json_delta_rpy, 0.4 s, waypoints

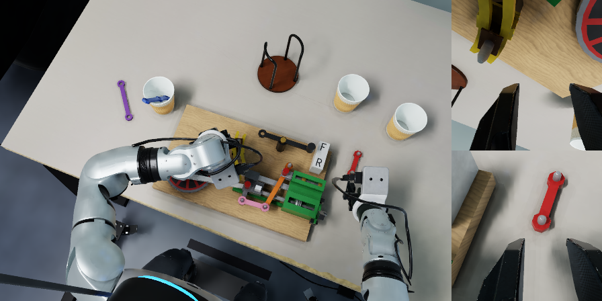R 399 -211 49, 69 28 -67, 38 -92 1, 28. L 337 104 100, 42 14 -89, -66 72 -20, 36. Camera 61 -52 944, 30 14 -94, 43 -90 0

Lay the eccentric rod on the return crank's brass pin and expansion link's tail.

{"right": {"rotation": {"roll": -0.1, "pitch": 0.0, "yaw": 0.1}}, "left": {"position": {"x": -7.5, "y": 60.6, "z": -10.6}, "rotation": {"roll": -17.8, "pitch": 1.2, "yaw": 29.7}, "grip": 0.46}}
